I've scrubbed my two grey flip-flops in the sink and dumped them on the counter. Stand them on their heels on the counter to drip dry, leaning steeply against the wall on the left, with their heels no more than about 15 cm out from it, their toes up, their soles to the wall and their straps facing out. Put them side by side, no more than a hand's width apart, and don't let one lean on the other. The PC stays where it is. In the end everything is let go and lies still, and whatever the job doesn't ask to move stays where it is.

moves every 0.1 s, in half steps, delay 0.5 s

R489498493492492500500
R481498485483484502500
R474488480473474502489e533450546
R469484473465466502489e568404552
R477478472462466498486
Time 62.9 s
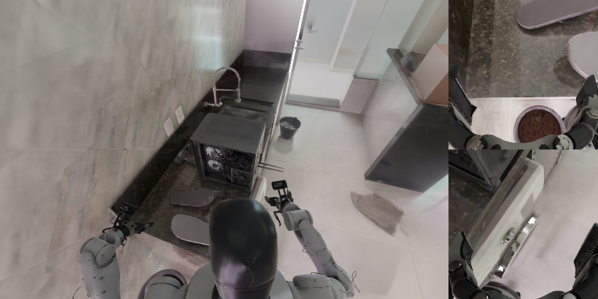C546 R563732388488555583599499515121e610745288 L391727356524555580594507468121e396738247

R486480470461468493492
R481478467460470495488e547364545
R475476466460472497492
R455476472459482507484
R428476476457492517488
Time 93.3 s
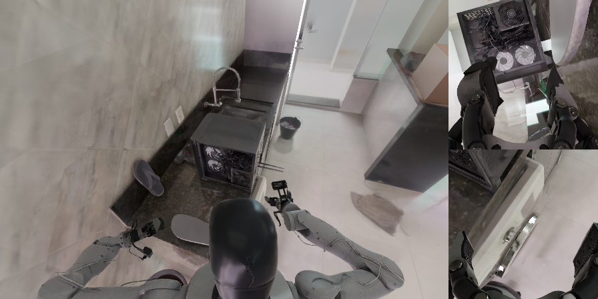C546 R563732387488555583599499515119e633706288 L415739351588515546479597509053e374671266

L500566500
L506580499
L509576504
L528554514
L544534524
L553514530
L557506529
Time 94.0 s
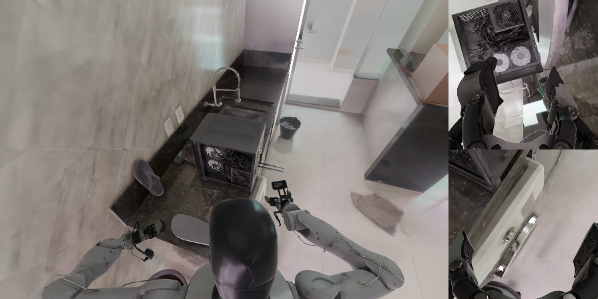C546 R563732387488555583599499515119e633706288 L415747351588515546479597509053e372678266

L546500525
L533498518
L518498510
L513498507
L507498504
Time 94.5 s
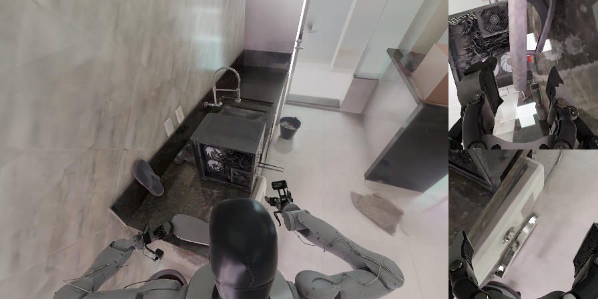C546 R563732387488555583599499515119e633706288 L423758356587516546478597508053e372692266

L503496503
L502496500
L502496500
L502496500
L502496500
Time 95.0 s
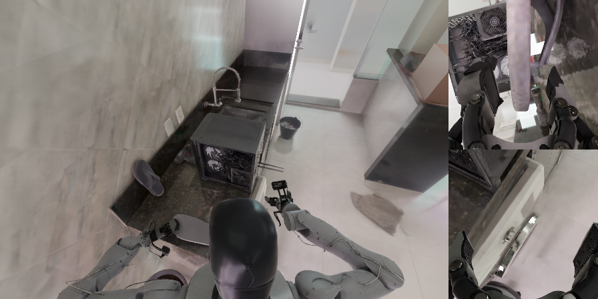C546 R563732387488555583599499515119e633706288 L429759358587515546479597508053e372696267

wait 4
L500500500500500502460
L500500500500500502460
L500500500500500502460
L500500500500500500478
L500500500500500500484
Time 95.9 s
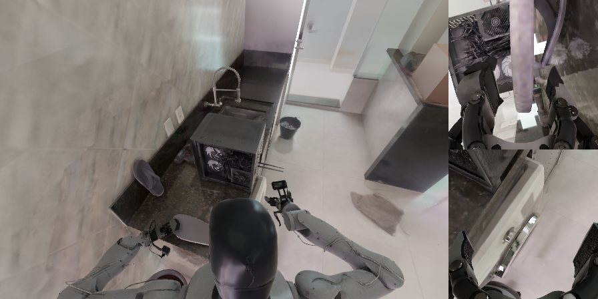C546 R563732387488555583599499515119e633706288 L429759359588515546479597509053e372696267

L500498500500500500484
L500498500500500500484
hold
L500486500
L500472500
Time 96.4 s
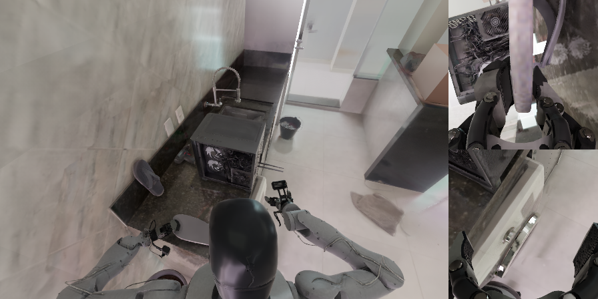C546 R563732387488555583599499515119e633706288 L429758359587515546478597509018e372695267

L500464502
L500462500
L500476500
L502490500
hold
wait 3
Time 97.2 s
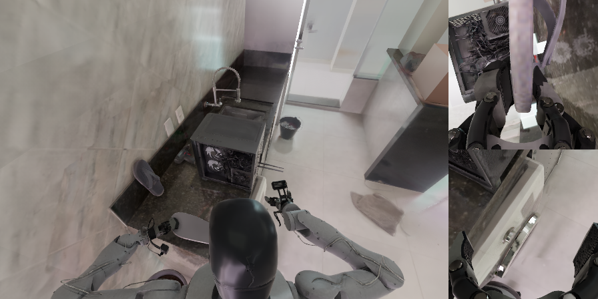C546 R563732387488555583599499515119e633706288 L429752359587516546478597509018e372690266

L502500500490492500490
L504500501480484498490
L507502497466474495490
L511506496456468494490
L514506493454468494490
L514504493455468492490
L513504495455466492490
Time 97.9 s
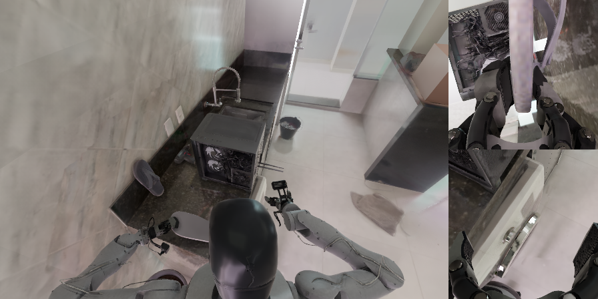C546 R563732387488555583599499515120e633706288 L429751359585517549478598503018e372686266

L515500497455468492490
L515498497455470490490
L514496501456470488490
L514496501456470486490
L516494502458470485490
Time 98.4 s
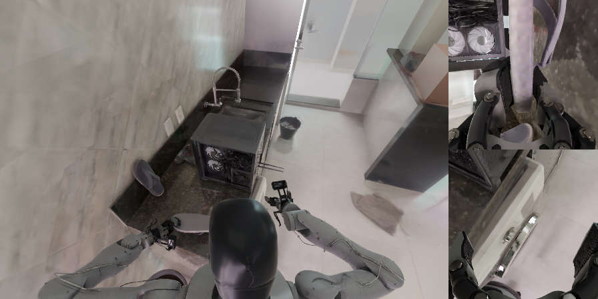C546 R563732387488555583599499515120e633706288 L431753359570535563490591461018e374671266

L516496502456472484490
L516498503457474482490
L517496506458474478490
L513500507458474476490
L513502507459474474490
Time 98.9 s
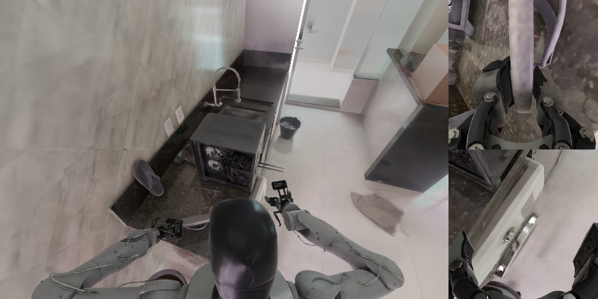C546 R563732387488555583599499515120e633706288 L434754358555556562516566426018e375665265

L513504505457476472490e489556512
L513504505458478468490
L511506507458478466490
L513506505459478464490
L517502508459478462490
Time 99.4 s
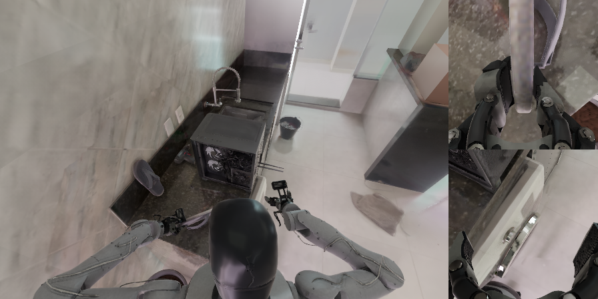C546 R563732387488555583599499515120e633706288 L437754357553570548544526414018e374672266

L516502510459482462490
L514504509459484464490
L514506509456484466490
L515506507456484466490
L515508507457484464490
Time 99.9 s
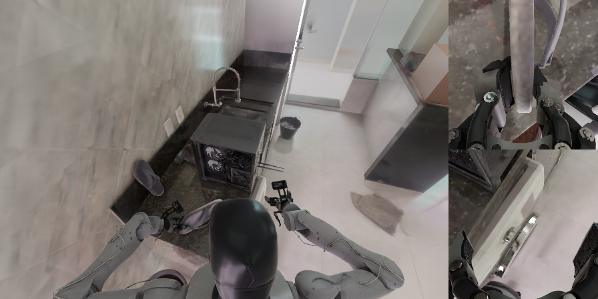C546 R563732387488555583599499515120e633706288 L441756357565570531561477424018e372695267

L513510505457486464490
L513512505457486464490
L513512505457486464490
L509524504470492477490
L505536505486496489490
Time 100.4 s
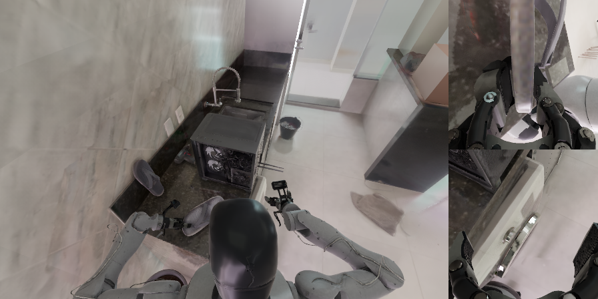C546 R563732387488555583599499515120e633706288 L445757357582556516556433451018e377712272

L501522504497498495490
L500510502
hold
hold
hold
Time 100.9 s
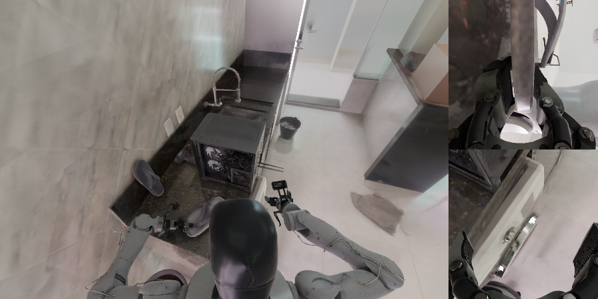C546 R563732387488555583599499515120e633706288 L448761358593537509538409482018e381722277

L500502500500498500535
L500502500500498500536
L500502498500500500529
L500500500500500500510
hold
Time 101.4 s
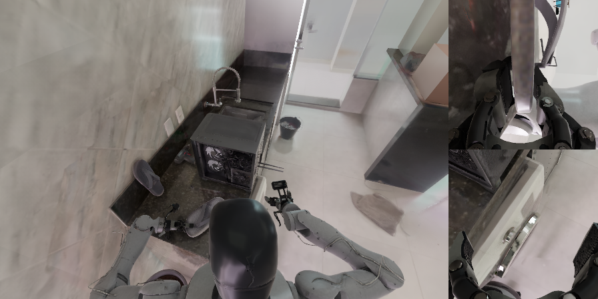C546 R563732387488555583599499515120e633706288 L448763358593535509536408483018e382723277

hold
hold
hold
L485502501498500520500
L470504497495500540500
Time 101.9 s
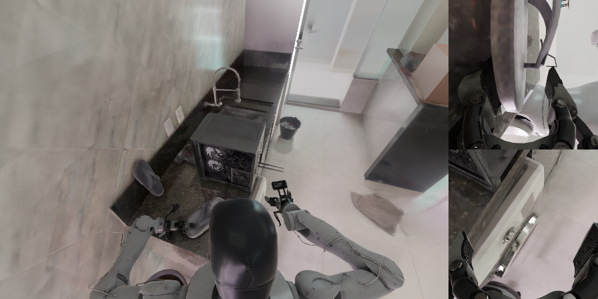C546 R563732387488555583599499515120e633706288 L448763358593535510536408483051e382723277

L462498498498502547500
L462500496498502547500
L464490496499502543500
L464480496499502541500
L478442497499496524500
L492406498501490506500
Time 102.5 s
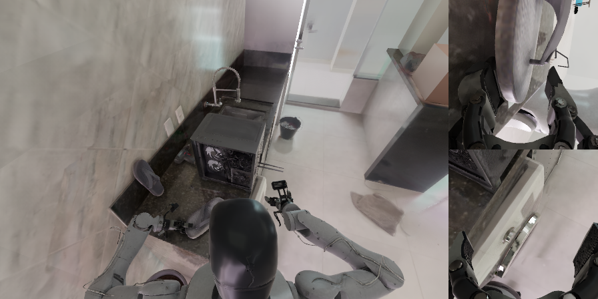C546 R563732387488555583599499515120e633706288 L444765358585552509553416486051e380718277

L504400501500468498512e475402457
L510412500498448498512
L511432488493442505516
L511444486490444508510
L515468489488446516515
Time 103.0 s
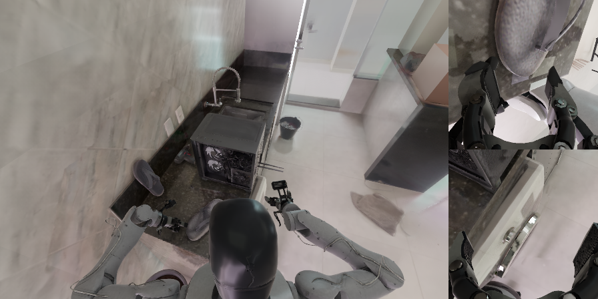C546 R563732387488555583599499515120e633706288 L436758357566575509575435490051e375704275

L518486494485448523511e503482497
L535510500479456528516
L541536501488464516511
L545524510497480505507e498556553
L529508500490496508500e507466553
